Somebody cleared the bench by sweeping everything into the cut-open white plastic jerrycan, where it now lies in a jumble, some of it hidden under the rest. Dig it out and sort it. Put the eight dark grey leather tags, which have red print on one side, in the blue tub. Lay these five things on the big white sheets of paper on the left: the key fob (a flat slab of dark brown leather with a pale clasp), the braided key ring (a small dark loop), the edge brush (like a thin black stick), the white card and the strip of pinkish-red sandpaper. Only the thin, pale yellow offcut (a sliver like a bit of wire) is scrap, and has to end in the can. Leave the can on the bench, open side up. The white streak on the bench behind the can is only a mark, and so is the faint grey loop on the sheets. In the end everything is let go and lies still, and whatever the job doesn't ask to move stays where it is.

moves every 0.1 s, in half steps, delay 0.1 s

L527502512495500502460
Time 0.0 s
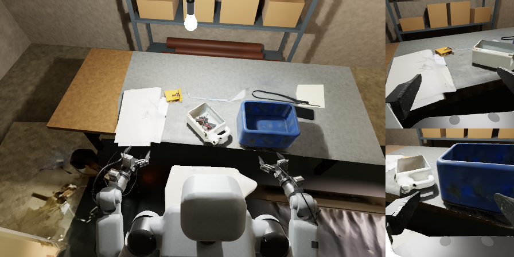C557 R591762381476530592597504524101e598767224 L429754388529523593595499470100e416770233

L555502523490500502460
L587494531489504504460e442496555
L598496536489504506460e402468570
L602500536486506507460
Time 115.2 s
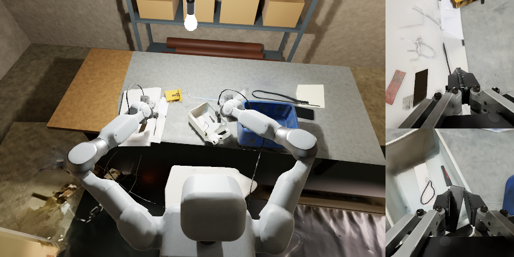C557 R536778453492587548599502514022e603690350 L437778453505587550599500489000e391693335

R496490505
R498490505
R498492504
R499494502
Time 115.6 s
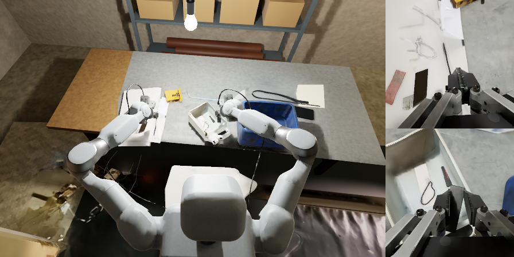C557 R536777454491587549599502514022e602690350 L437778453505587550599500489000e391693335

hold
hold
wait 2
R519480498496492498490 L529502498498500499540
R539458496493484497490 L559502496496500500540
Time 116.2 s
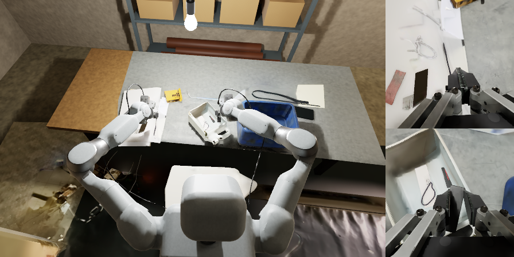C557 R535776453491587548599502516022e602687349 L437778453505587549599500489004e392692336

R577428500490480498490 L600502493494498499535
R596416497488474497490e417296451 L622504492491498500515e566476554
R635406498491472487490e377302451 L637506489491498500505e580474561
R666402496490470484490e375356461 L629502492492496503500
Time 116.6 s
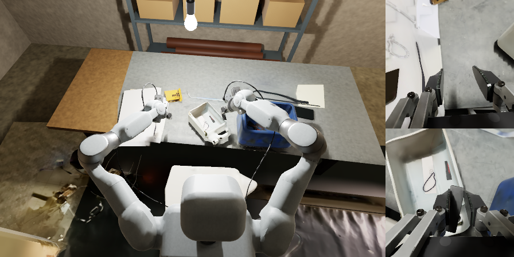C557 R542766451481590539594505533022e597669344 L458779451505589544600499491041e402690345

R686416492488470483490e434426477 L626502493492496503500
R692428488487470485490e483478490 L631502496491498500500
R681476488488474488490 L632504494491496500500
R658522490492476490490 L630504495491494500500e594538545
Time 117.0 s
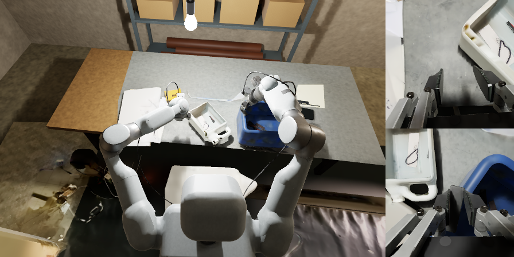C557 R571755448481594527585502553022e586656341 L485780448502592538600500493042e420688356

R612582489491480491490 L628504494491496500500e592554539
R578608493491480491490 L629508492491496496500
R551626495492482494490 L601506495493496497500
R544630496494486493490 L569502498494496499500e560548514
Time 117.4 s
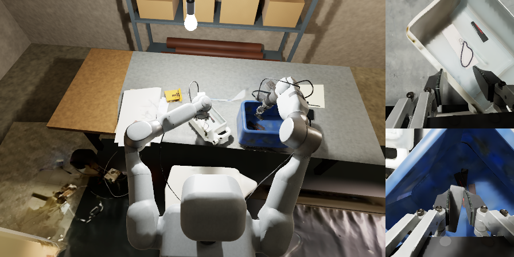C557 R591770446483597518574500567022e590668347 L510781447501595533600500495042e439695363

R536628494494486493490 L527500503e525550509
R530624496494486495490 L516504498
R521598498495492496490
R511572500e511558509
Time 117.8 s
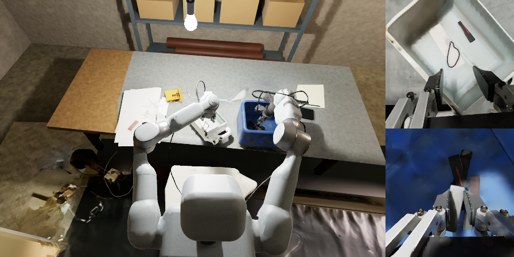C557 R597795445485598513567500574022e591685354 L517781447501595531600500497042e446701365

R503532503501500498514e513528501 Le496516500
R499510502501502503514 Le496516500
R504500502500500500512 L501504498
R504500500500500500505 L496500500
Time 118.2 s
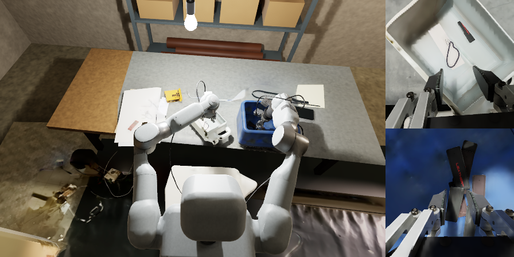C557 R597801445486598513567500575032e592691355 L517781446501595531600500497042e445703365

L496500500
hold
hold
hold
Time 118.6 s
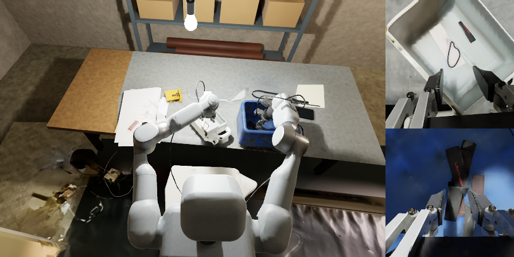C557 R598801445486598513566500575035e593690355 L516781447501595531600500497042e445703365

hold
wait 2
R497474497505502504500 L501522507
R494448495507502510500 L502546516
R488408492513504515500 L502568519
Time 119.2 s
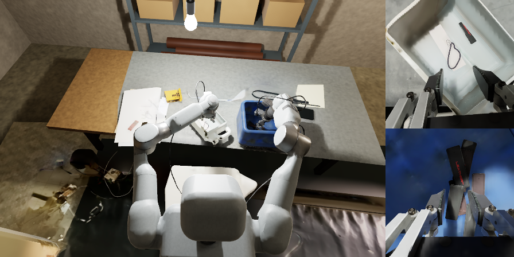C557 R598799445484598514567500574035e595687352 L517783448501595531600500497042e446705365

R480386491518506519500 L502576519
R478374486519506522500 L502580521e527556499
R476374485519504522500e571432416 L501580522e529554498
R476378485518504519500e572448414 L506574516
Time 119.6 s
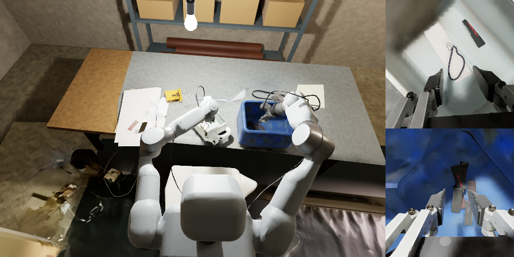C557 R596777443473593527570500571035e604671341 L517798452501595531600501497042e451713365

R472378489520506520500 L502564514
R475404491515502516500 L499546508
R484432491510502511500 L498532504
R492468494505502504500 L499516502
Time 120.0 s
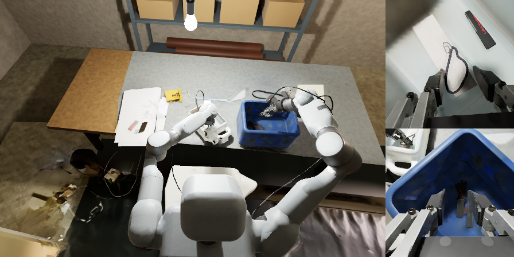C557 R593756441464585538573500569035e615663327 L517808455501595531600500497042e456719365

R495488498 L499516497
R496498500 L498516495500500500460e502494501
L499516493499500502460e502494501
L500516489497502501466
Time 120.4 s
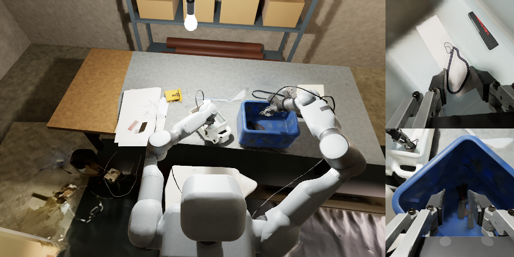C557 R592753440463584540573500568035e616662325 L517808457501595533600500498034e456718365

L500516489497502501466
L500516489497502501466
L501492487
L501466487
L502424486
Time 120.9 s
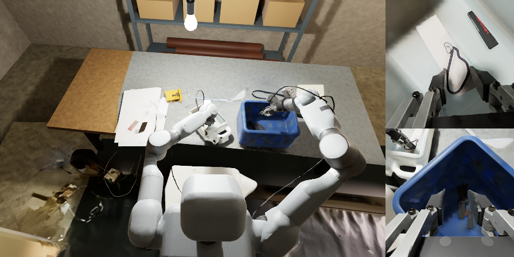C557 R592753441463584539573500568035e616662325 L517808455500595531600500497034e455716365

L502388486
L493380473
L485388460
L482416463e442476493
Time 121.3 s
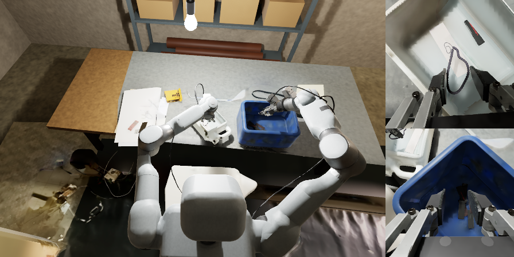C557 R592753441463584539573500568035e616662325 L514788450500595531600501498034e447708365

L486436467e455486493
L497470479
L502490495
L504498500
